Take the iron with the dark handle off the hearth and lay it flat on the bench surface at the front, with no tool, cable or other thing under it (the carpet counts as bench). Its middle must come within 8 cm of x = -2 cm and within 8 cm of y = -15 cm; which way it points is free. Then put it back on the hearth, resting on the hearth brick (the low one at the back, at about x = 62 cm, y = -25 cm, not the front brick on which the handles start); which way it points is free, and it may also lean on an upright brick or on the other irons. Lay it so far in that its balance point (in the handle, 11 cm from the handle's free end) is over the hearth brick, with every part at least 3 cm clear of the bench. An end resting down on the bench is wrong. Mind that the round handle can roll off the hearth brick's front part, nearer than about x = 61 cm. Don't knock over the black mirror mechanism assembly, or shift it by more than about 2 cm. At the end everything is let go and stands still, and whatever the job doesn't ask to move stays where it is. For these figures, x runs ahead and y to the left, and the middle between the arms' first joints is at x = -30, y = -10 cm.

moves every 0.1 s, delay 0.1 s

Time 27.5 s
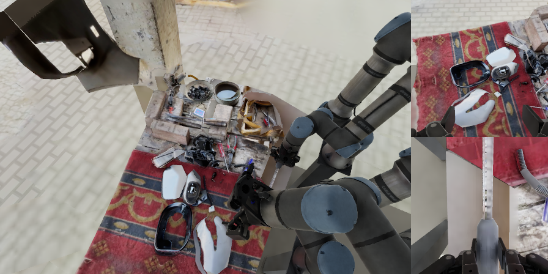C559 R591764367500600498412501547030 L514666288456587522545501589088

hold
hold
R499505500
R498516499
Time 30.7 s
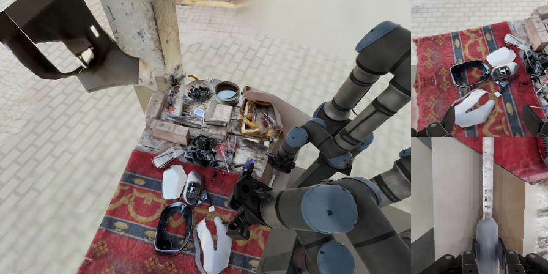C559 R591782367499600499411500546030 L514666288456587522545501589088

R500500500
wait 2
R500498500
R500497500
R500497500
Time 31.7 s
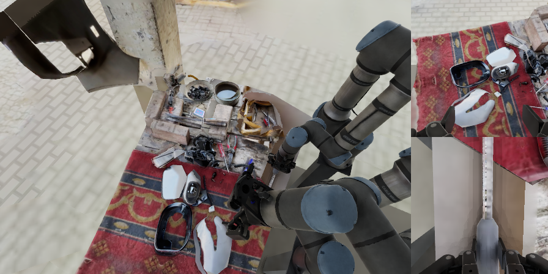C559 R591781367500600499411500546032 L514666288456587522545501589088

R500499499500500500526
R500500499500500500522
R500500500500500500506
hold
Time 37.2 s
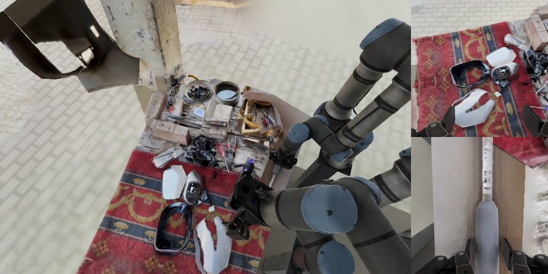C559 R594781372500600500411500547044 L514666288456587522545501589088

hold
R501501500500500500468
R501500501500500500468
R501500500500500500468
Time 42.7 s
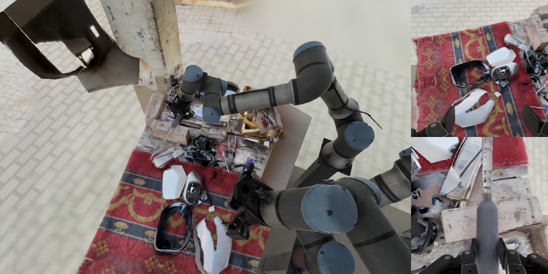C559 R458749428468595493413474542032 L514666288456587522545501589088

R458535587503499507490
R468530573503499506490
R479523554502499504490
R487516535
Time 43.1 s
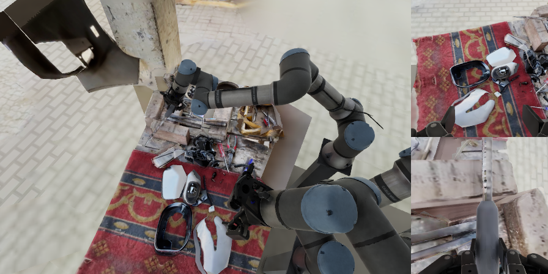C559 R448757448463593495414468540032 L514666288456587522545501589088

R493510520
R496505510
R498503505
R499502502
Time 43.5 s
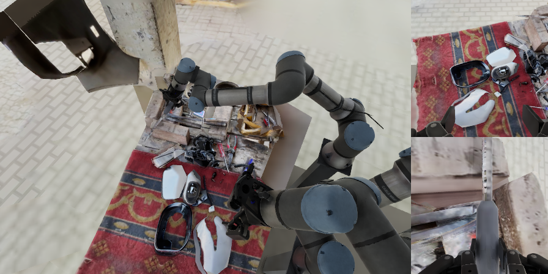C559 R447759453462592496415466540032 L514666288456587522545501589088

hold
hold
hold
hold
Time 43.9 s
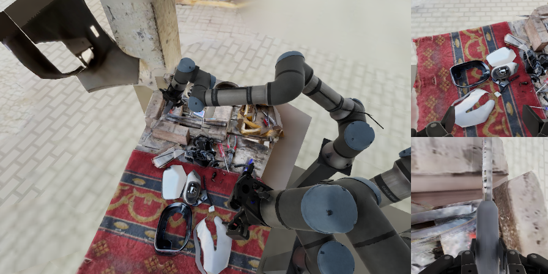C559 R446759453462592496415467540032 L514666288456587522545501589088

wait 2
R501501499
R501502499
hold
R500501500
R499501500
hold
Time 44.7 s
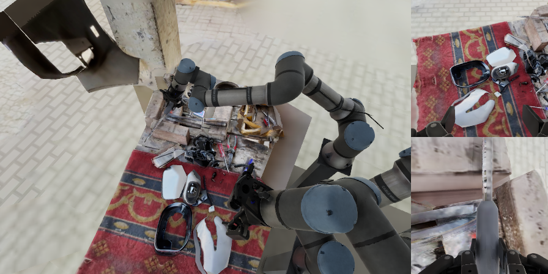C559 R447760453462592496415467540032 L514666288456587522545501589088

R499501500
R499502500
R499503500
R499504500
R499505500
R499504500
R500504500
R500504500
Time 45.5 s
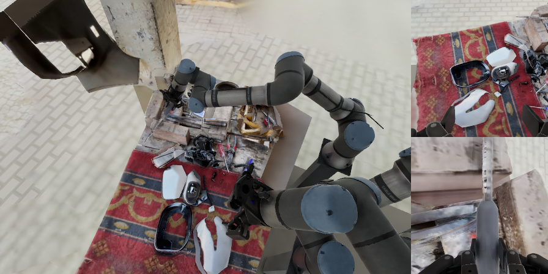C559 R447761453462592496415467540032 L514666288456587522545501589088

R500504500
R500504500
R499504500
R499504500
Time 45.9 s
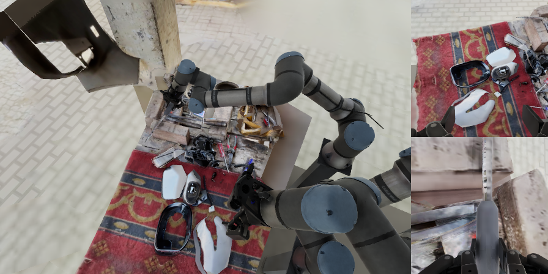C559 R447762453462592496415467540032 L514666288456587522545501589088

R499504500
R499504500
R499503500
R500504500
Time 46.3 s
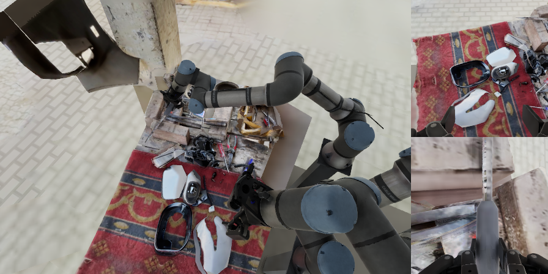C559 R447763453462592496415466540032 L514666288456587522545501589088

R500504500
R500505500
R500505500
R500500500
hold
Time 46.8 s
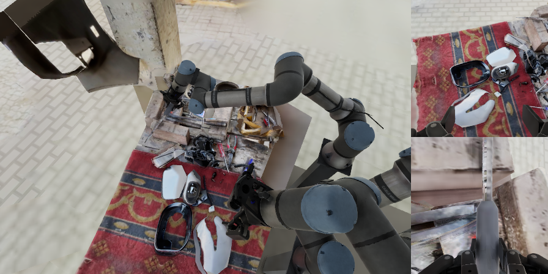C559 R447763453462592496415466540032 L514666288456587522545501589088

R500499500
hold
R500499500500500500514
R500499500500500500513
R500499500500500500513
R500499500500500500513
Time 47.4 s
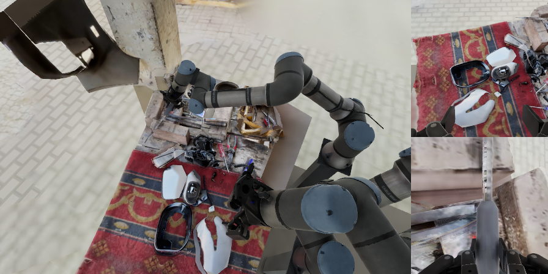C559 R447763453462592496415466540033 L514666288456587522545501589088

R500499500500500500511
hold
hold
hold
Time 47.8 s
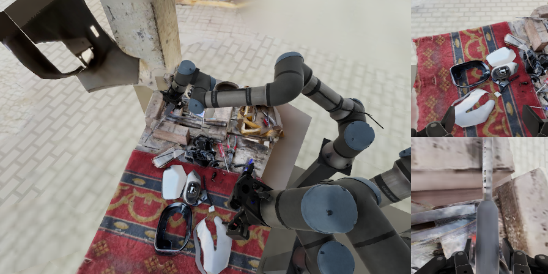C559 R447762453462592496415466540045 L514666288456587522545501589088

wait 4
R508481501
R516462502
R524445503
R530434504
R533428505
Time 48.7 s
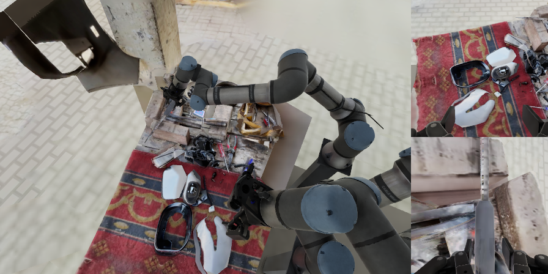C559 R450752453462592496415466540045 L514666288456587522545501589088

R534425505
R526443504
R519462503
R511479501
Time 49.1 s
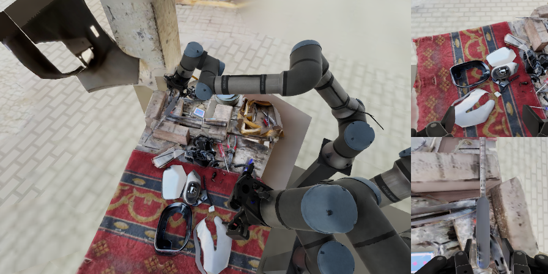C559 R457735454461592496415466540045 L514666288456587522545501589088

R506491501
R503497501
R502500501
hold
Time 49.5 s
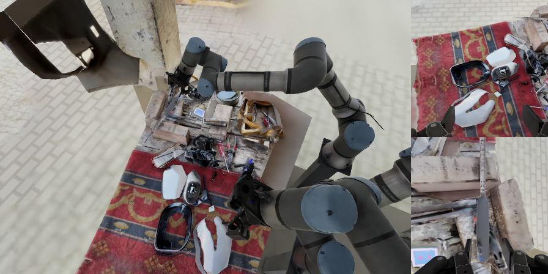C559 R458733454462592496415466540045 L514666288456587522545501589088

hold
hold
hold
hold
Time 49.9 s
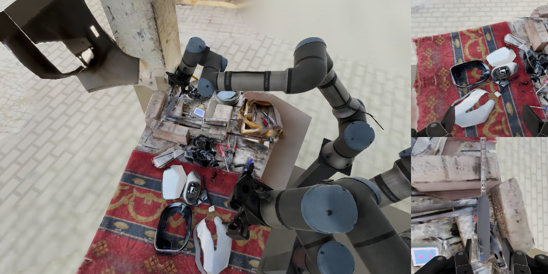C559 R459734454462592496415467540045 L514666288456587522545501589088

hold
hold
hold
hold
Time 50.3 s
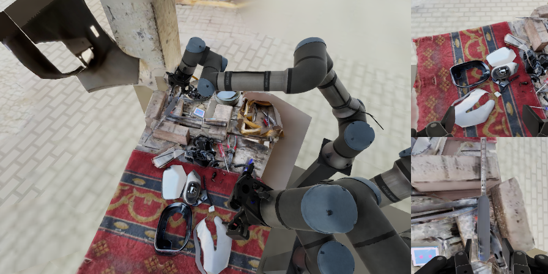C559 R459734454462592496415467540045 L514666288456587522545501589088

hold
hold
hold
hold
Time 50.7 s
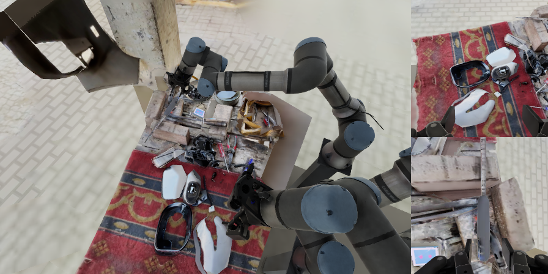C559 R459734454462592496415466540045 L514666288456587522545501589088

done
